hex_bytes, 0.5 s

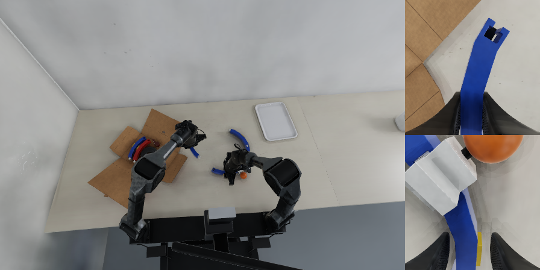R 124 1042 353, -18 98 -1, 2 0 -100, 39. L -63 969 478, -2 99 14, 95 -3 32, 18. Camera 1070, 0 87 49, 100 0 0

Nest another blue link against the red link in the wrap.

7E076F64981A80A6E1981A1A5CF7F27E17EC9DEFFF
